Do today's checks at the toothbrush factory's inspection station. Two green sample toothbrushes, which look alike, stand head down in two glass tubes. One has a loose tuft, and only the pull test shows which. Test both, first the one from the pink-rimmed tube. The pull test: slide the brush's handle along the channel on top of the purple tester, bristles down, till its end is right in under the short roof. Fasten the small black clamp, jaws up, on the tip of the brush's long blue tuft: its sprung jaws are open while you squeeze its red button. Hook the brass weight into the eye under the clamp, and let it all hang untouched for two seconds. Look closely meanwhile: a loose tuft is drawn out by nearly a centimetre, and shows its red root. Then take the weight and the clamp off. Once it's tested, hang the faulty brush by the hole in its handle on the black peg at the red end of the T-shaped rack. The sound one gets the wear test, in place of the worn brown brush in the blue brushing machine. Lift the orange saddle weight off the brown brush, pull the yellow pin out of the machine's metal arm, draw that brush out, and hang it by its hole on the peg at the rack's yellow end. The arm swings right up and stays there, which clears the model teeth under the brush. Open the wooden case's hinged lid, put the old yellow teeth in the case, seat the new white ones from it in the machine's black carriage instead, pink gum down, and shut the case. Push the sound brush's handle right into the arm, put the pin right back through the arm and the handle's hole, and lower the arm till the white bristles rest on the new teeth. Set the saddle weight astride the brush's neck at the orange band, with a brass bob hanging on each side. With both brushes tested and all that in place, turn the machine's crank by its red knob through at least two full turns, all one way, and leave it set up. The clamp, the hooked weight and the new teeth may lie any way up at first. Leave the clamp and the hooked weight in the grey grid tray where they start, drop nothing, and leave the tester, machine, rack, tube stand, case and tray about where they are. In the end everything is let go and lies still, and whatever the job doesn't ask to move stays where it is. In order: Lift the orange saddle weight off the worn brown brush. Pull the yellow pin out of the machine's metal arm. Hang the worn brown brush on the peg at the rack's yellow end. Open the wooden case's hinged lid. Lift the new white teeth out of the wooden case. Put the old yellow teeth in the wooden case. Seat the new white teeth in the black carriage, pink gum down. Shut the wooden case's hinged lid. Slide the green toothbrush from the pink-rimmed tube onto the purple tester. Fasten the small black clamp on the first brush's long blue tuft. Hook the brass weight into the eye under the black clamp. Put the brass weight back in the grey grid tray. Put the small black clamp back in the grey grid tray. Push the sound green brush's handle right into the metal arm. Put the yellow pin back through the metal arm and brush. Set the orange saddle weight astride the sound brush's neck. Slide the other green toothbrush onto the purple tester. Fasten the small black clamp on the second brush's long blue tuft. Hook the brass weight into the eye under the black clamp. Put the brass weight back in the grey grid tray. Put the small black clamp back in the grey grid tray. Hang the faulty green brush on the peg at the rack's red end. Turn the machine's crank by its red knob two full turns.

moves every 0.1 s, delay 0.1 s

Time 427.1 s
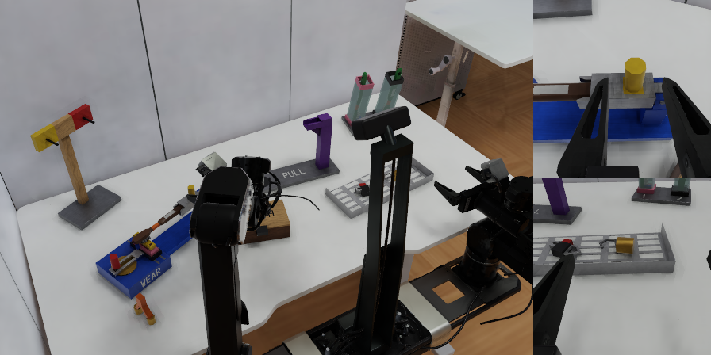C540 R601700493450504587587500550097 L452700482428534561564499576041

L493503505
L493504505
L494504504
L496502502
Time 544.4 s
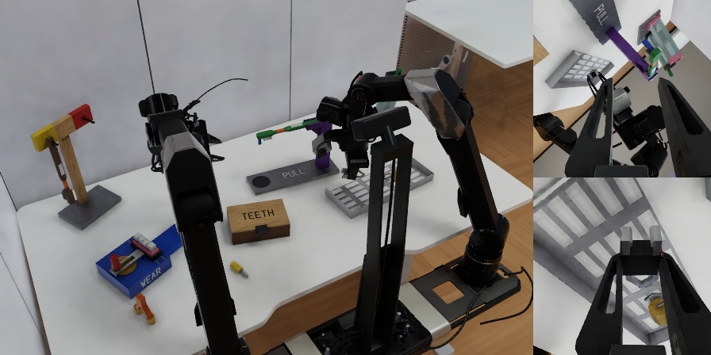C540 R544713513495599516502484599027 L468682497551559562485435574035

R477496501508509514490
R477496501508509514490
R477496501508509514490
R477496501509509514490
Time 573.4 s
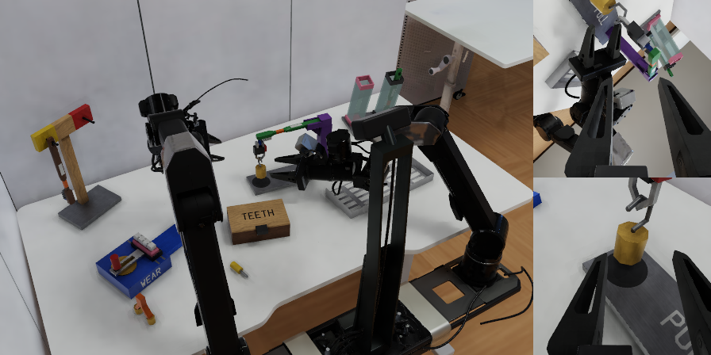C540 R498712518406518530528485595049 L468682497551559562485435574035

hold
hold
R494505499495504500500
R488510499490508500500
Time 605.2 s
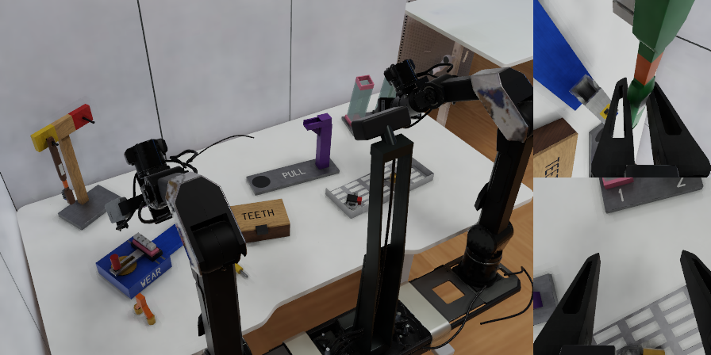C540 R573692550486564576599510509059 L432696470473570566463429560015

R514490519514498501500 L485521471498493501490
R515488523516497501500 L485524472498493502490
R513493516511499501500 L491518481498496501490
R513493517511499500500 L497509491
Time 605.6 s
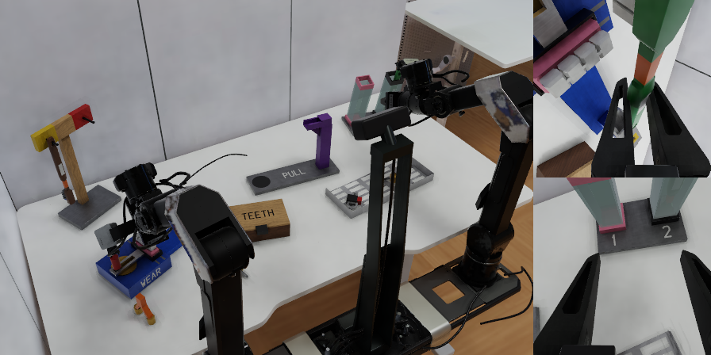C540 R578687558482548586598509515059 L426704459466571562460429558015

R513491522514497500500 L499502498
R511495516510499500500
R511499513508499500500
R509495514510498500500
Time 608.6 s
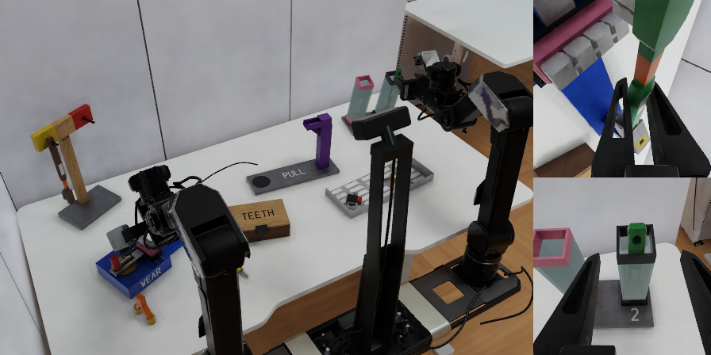C540 R588679573475513596597501525059 L430706464467570563458429557015

L504494505506499495490
L504495505505500497490
L501497503503500499490
L501498501
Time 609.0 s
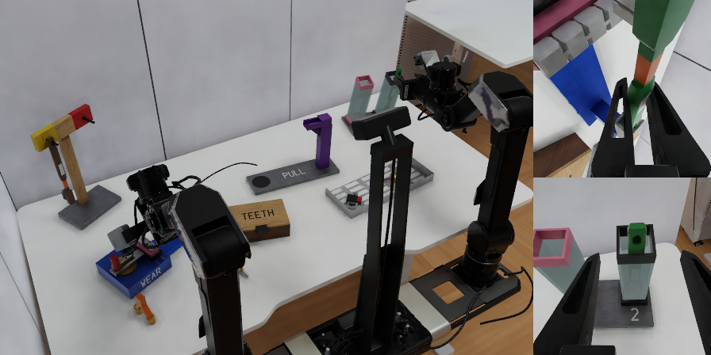C540 R588679573475513596597501525059 L431705465470568567455428553015

L500498501
hold
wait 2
L500499501500500500507
hold
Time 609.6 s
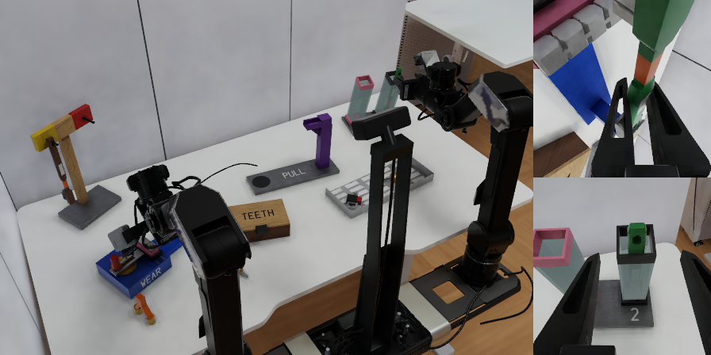C540 R588679573475513596597501525059 L432705465470568567454428552015

hold
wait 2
L504501506
L508502511
L508502510
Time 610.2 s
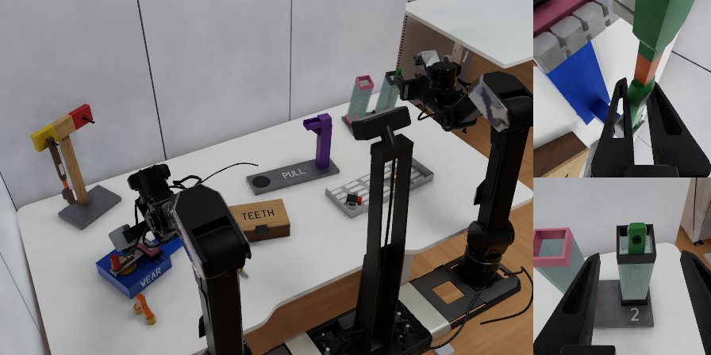C540 R588679573475513596597501525059 L432705466469568567453428552015

L507503510
L507503509
L507502509
L505502506
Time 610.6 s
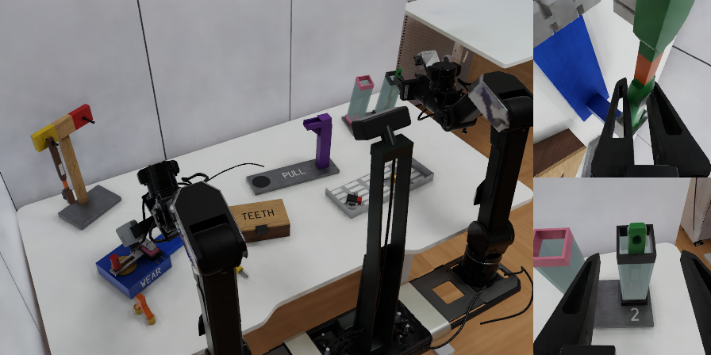C540 R588679573475513596597501525059 L435705469469568567454428552015

L504502506
L505502507
L506501508
L506501508
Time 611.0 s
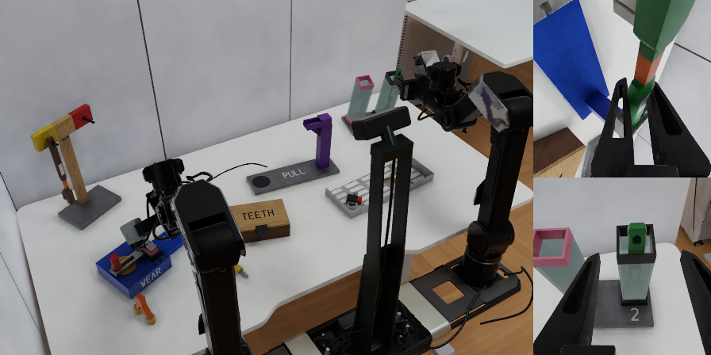C540 R588679573475513596597501525059 L436706471469568567454428552015

L504501506
L502501504
L501500502
L501500502
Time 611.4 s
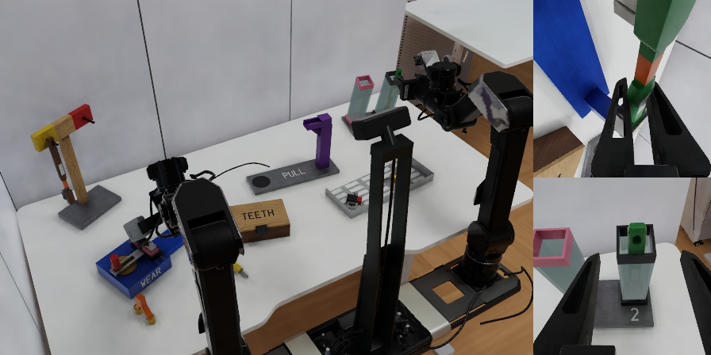C540 R588679573475513596597501525059 L438706472470568567454428552015

L501500502
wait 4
L499502499502500498500
L499505499504500496500
L499507498504500496500
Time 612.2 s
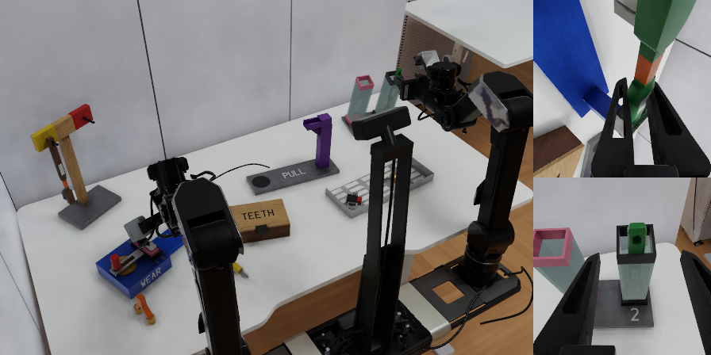C540 R588679573475513596597501525059 L438706473471567568453428551015

L499507498505500496500
L499508498506500494500
L500507498505500495500
L499505498
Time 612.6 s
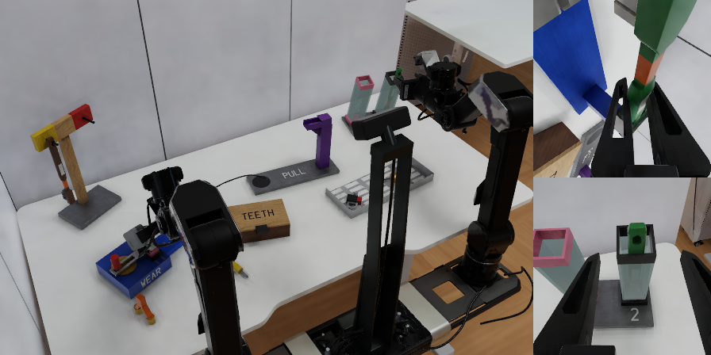C540 R588679573475513596597501525059 L438709473476563574448427545015

L499503498
L500502499499500500518
L500502499499500500518
L500502498499499499510
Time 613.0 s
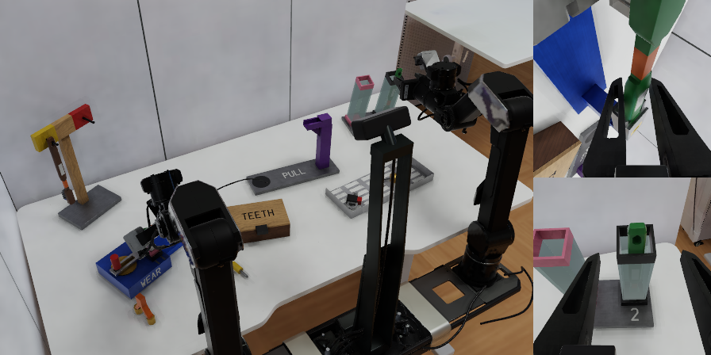C540 R588679573475513596597501525059 L438709473476562574448427544031

L500502498
L500502498
L500502499
hold
hold
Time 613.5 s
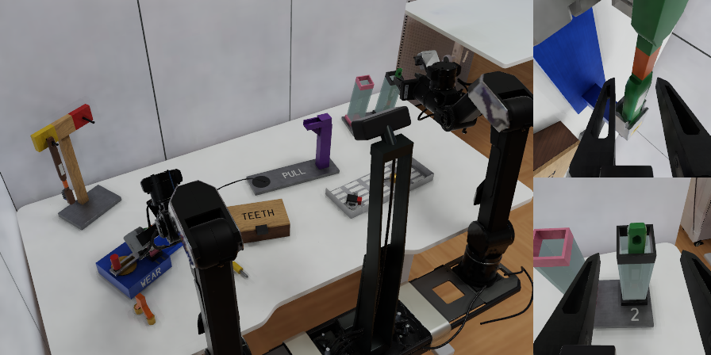C540 R588679573475513596597501525059 L438709473476563574447428545032

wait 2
L505489488500501501500
L509479477500502501500
L513477472498509502510
L516482472496514502510
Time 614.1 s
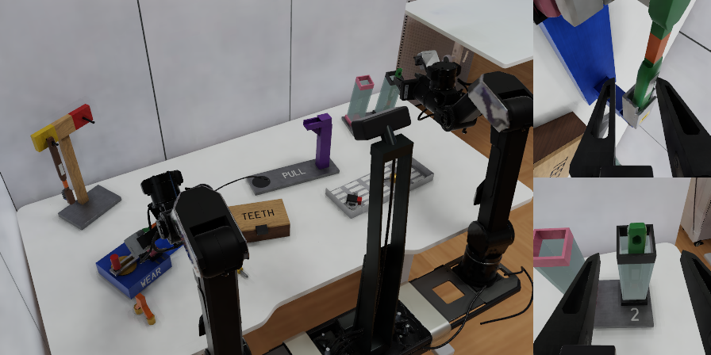C540 R588679573475513596597501525059 L441707467479566572449430549034

L515490475494515502506
L515494478492515502500
L515498482491516501500
L514500486491516501500
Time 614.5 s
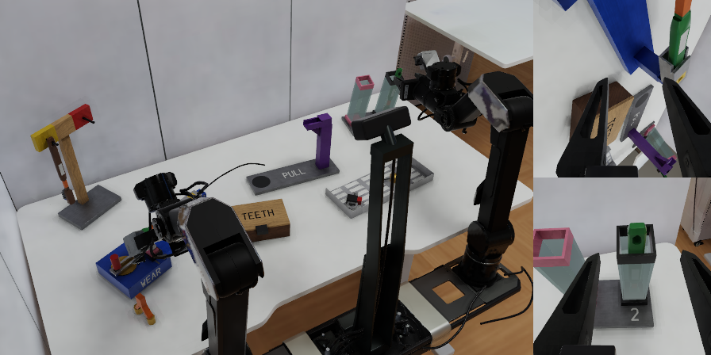C540 R588679573475513596597501525059 L448705456496575566466437570042

L513503490491516501500
L514504494491517500500
L514506495490517500500
L513507496490517500500
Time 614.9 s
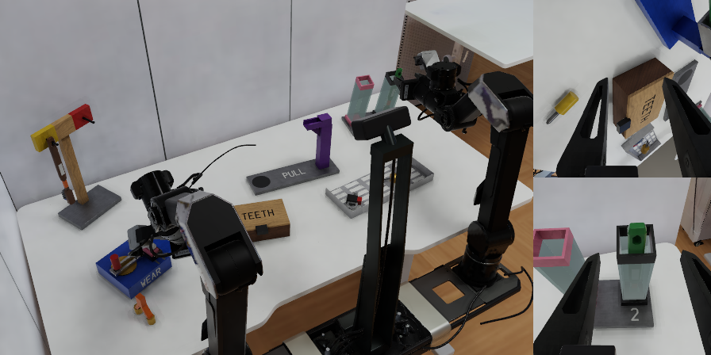C540 R588679573475513596597501525059 L454707452509583555486446583042

L514507496490517500500
L514508496489517500500
L514508496489517500500
L513508496489518500500
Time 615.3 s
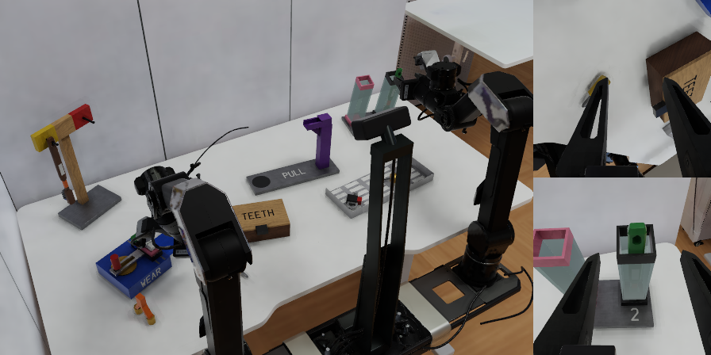C540 R588679573475513596597501525059 L459709450518589542505457590042

L513508496490518500500
L513508496490517500500
L514508496489517501500
L514508496489518501500
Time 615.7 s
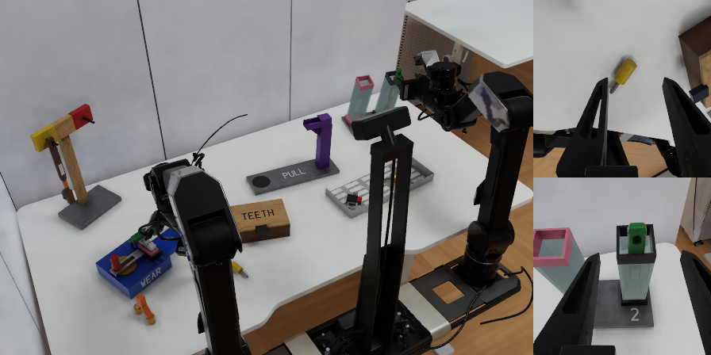C540 R588679573475513596597501525059 L465711447526594521530472591042

L514508496489518500500
L514508495489518500500
L514508496489518500500
L514509497489518500500
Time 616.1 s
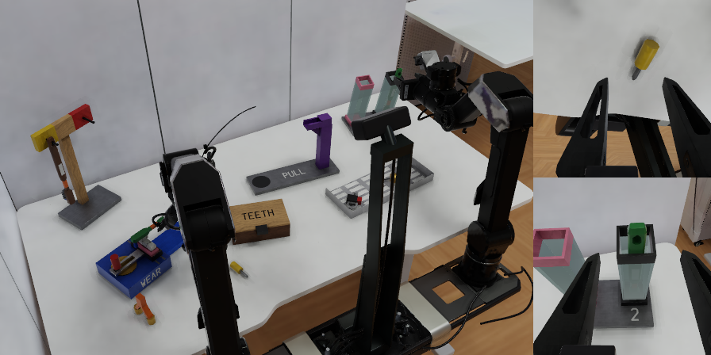C540 R588679573475513596597501525060 L470714444527596501552485584042

L511511503490517501500
L509511508491515501500
L507510509493512500500
L504509509494508500500
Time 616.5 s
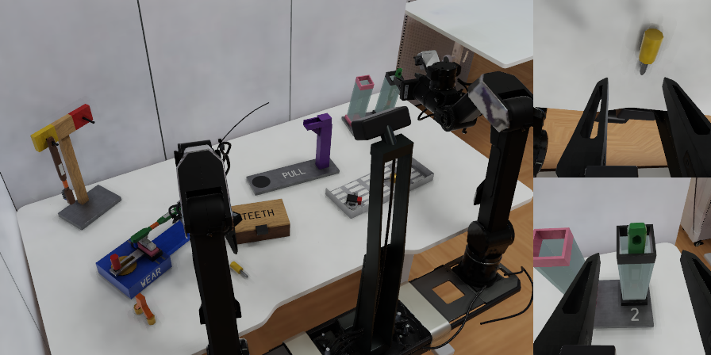C540 R588679573475513596597501525060 L474717446525596485568494573042

L502507508496506500500
L502506508497506500500
L502506507497505500500
L502506507497505500500
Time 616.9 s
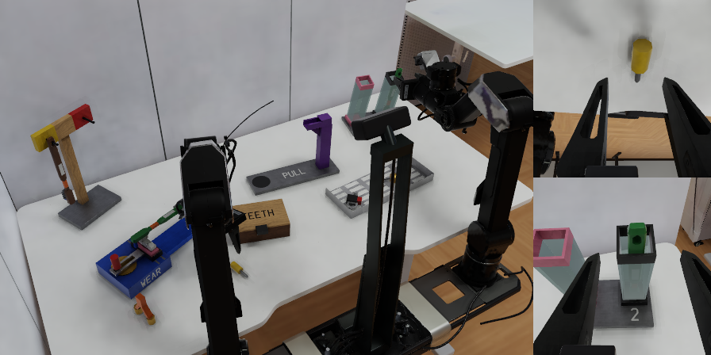C540 R588679573475513596597501525060 L474719448523595479573497568042

L502506506497505500500
L502504504498503500500
L501502502
hold
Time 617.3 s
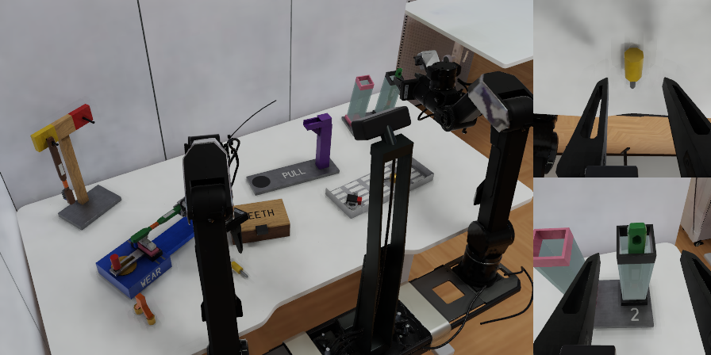C540 R588679573475513596597501525060 L475720450523594476575499566042

hold
hold
L502506499500499500488
L503511497500498500488
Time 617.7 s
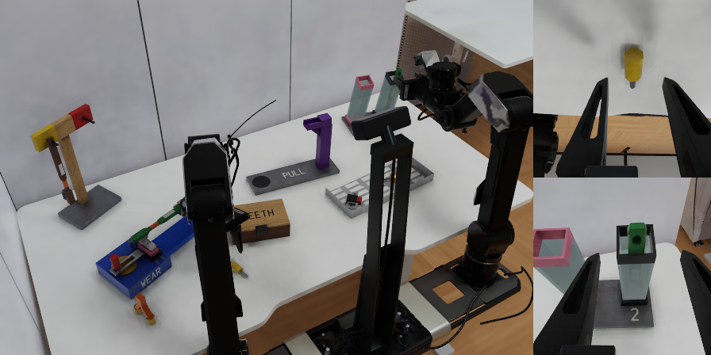C540 R588679573475513596597501525060 L475720450522594476575499566037

L504511495500498500494
L503507496
L503505497
L503505497
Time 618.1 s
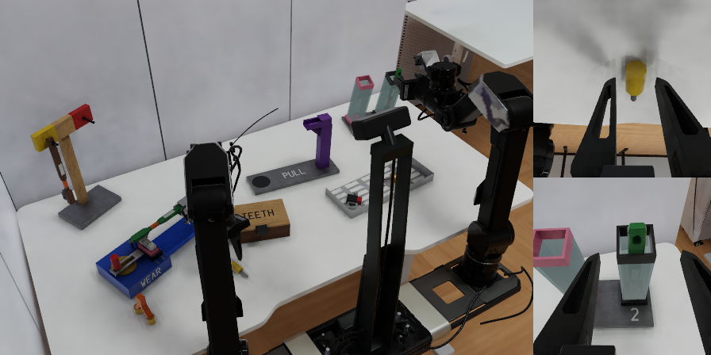C540 R588679573475513596597501525060 L475724449522594476574500567031

L503506497
L503506497
L503506498
L502503498
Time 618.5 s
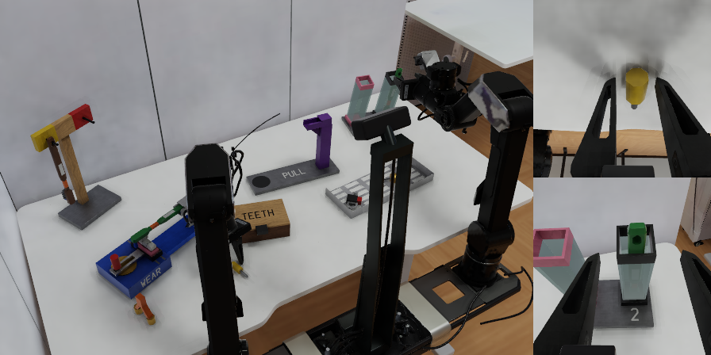C540 R588679573475513596597501525060 L476727448522594476574500567031

L501501499
L501500499500499500476
L501500499500499500476
L501500499500499500488
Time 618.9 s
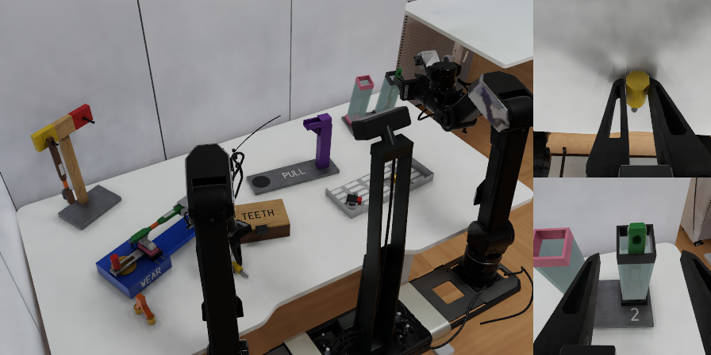C540 R588679573475513596597501525060 L476727448522594476574500567017

L501499500500499500493
L501499500500500499493
L500500500500500500493
hold
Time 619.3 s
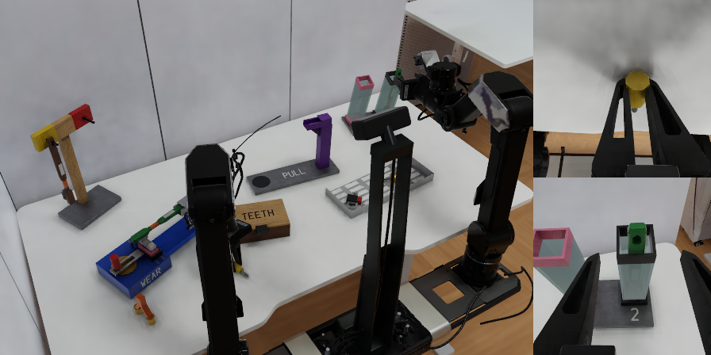C540 R588679573475513596597501525060 L477727448523594476574499568014

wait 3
L500490500
L500480501
L500474502
L500473502
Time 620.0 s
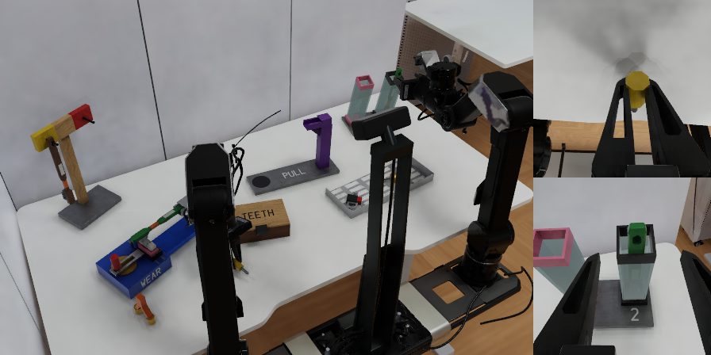C540 R588679573475513596597501525060 L477722447523594475574500568014

L500483502
L500493502
hold
hold
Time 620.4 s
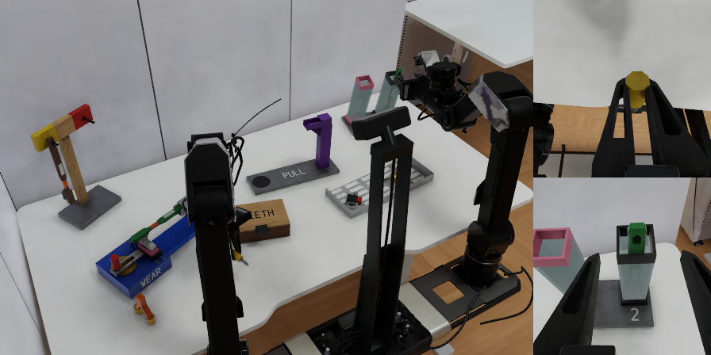C540 R588679573475513596597501525060 L477717448523594476574500568014

hold
L495494504504499504490
L489489508508499508490
L485482512513499511490
L484479513515499513490
L484477513516499514490
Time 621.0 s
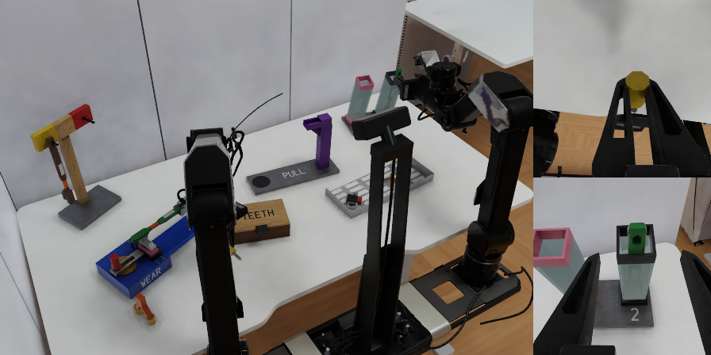C540 R588679573475513596597501525060 L471712451509599488572502569014

L484476513515499514490
L484477513515499513490
L485478513515499513490
L485480513515499514490
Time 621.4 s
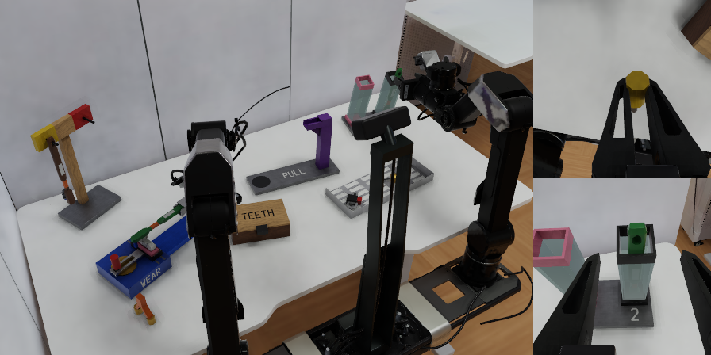C540 R588679573475513596597501525060 L464704456489599507571503571014

L486481514515499513490
L488484513514499513490
L488485513514499513490
L489487513514499513490
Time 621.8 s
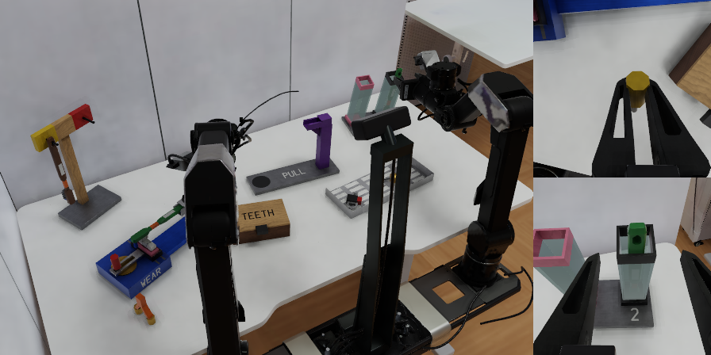C540 R588679573475513596597501525060 L458698463470592526569502572014

L489489514514499514490
L491491514513499514490
L492492515513499513490
L493494516513500513490
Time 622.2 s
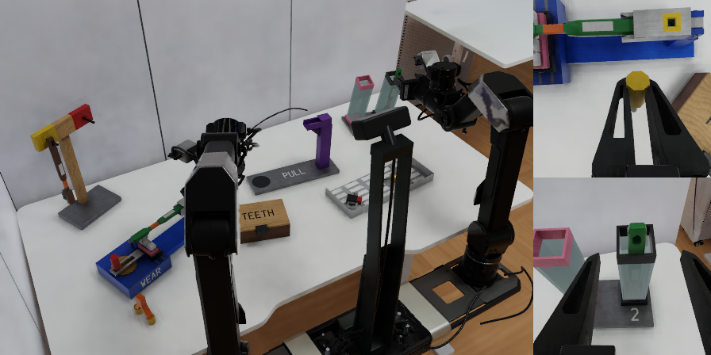C540 R588679573475513596597501525060 L454694468453579540567502575014

L493496516513500514490
L494499516512499514490
L495501516511499513490
L498504510506500507490
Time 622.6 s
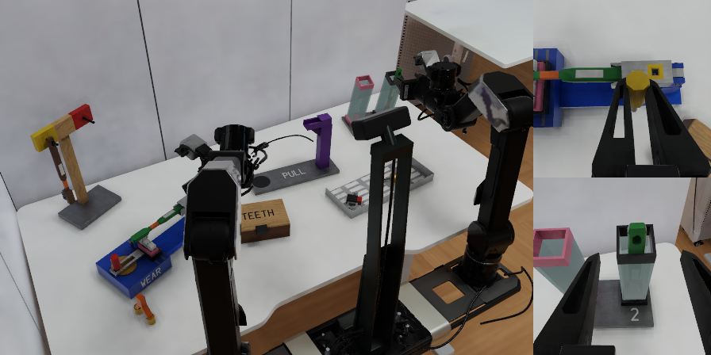C540 R588679573475513596597501525060 L450691476437556554565500576014

L499505508505500506490
L497504510506500508490
L498505510506500508490
L499506507503499506490
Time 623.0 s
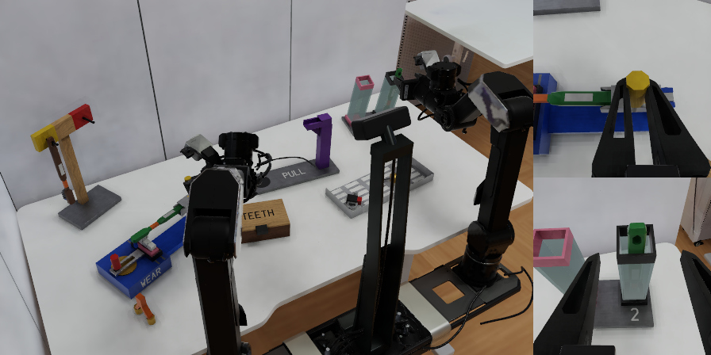C540 R588679573475513596597501525060 L450690479433546558565498576014

L499506506503500505490
L499505507503500505490
L499506506503499505490
L499506508503500505490
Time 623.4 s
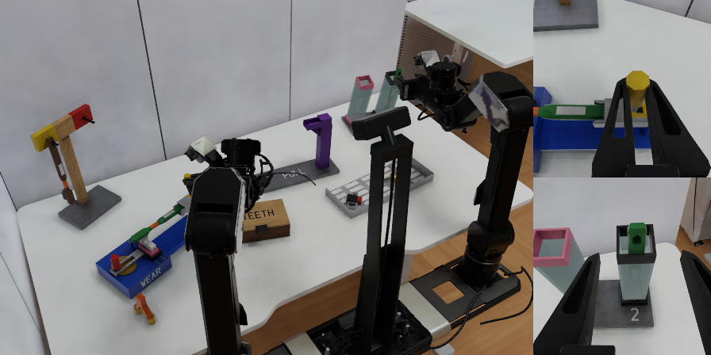C540 R588679573475513596597501525060 L449690482429536560564498577014

L500507505501500503490
L500506501
L500504500
L499502500
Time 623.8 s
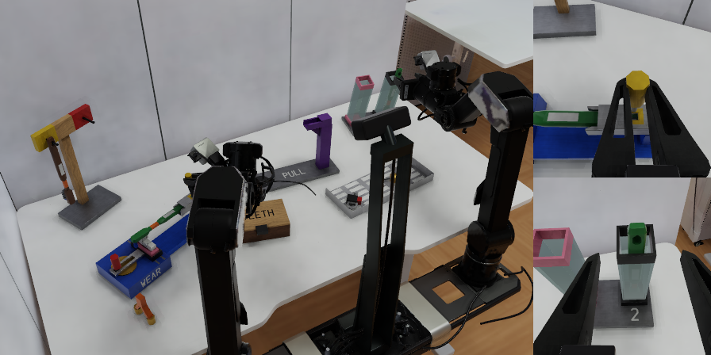C540 R588679573475513596597501525060 L449691484428533561564498577014

L500502500
L500502500
L499502500
hold
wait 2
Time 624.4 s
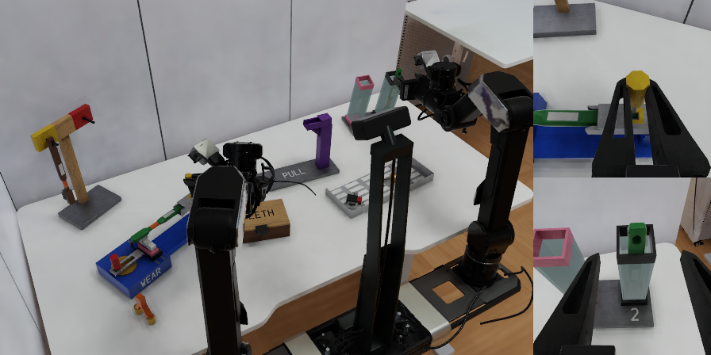C540 R588679573475513596597501525060 L449692484428534560564499577014

hold
L502504501
L503509503500501500490
L503508502
L502505501
L501503500
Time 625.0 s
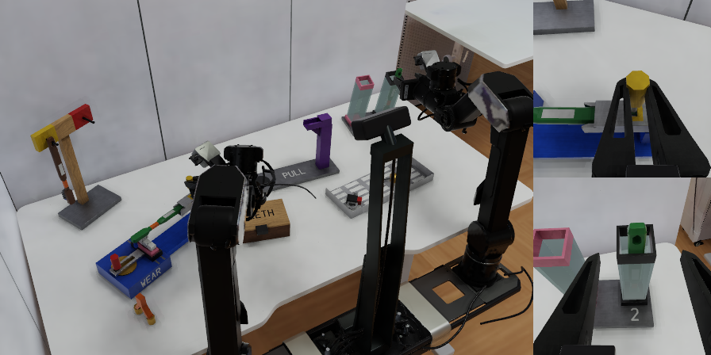C540 R588679573475513596597501525060 L449694484428533561564499577014

L501505500
L501507500
L501508500
L501509500
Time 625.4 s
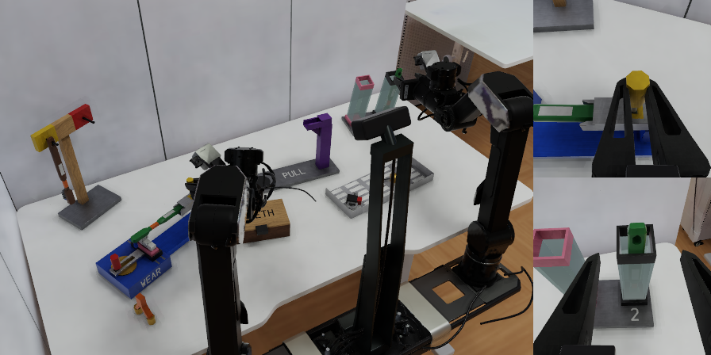C540 R588679573475513596597501525060 L450696484428533561564498577014

L501509501
L501509500
L500509500
L501509500
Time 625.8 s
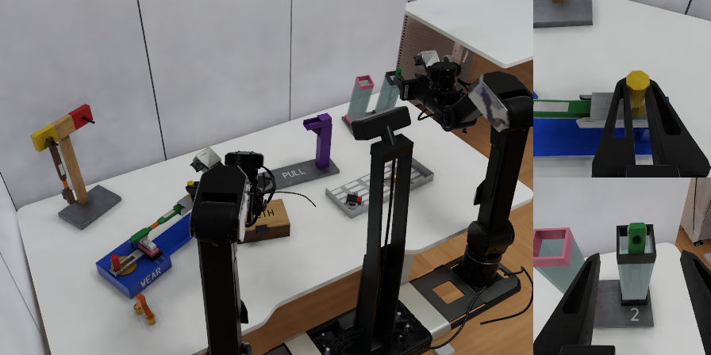C540 R588679573475513596597501525060 L450699484428533561564498577014

L500510500
L500507500
L500504500
L501502500
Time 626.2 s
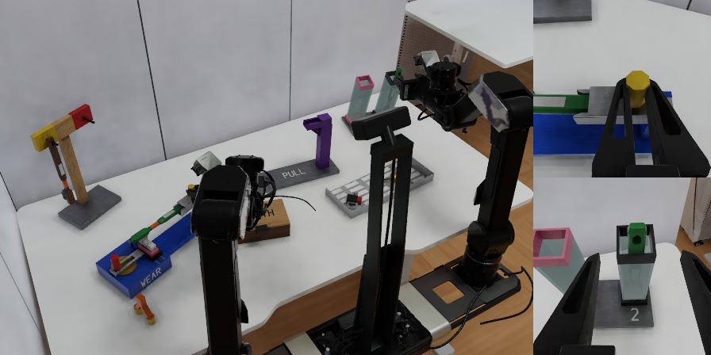C540 R588679573475513596597501525060 L450701484428533561564498577014

hold
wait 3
L500501500500500499518
L500501500500500500518
L500500500500500500512
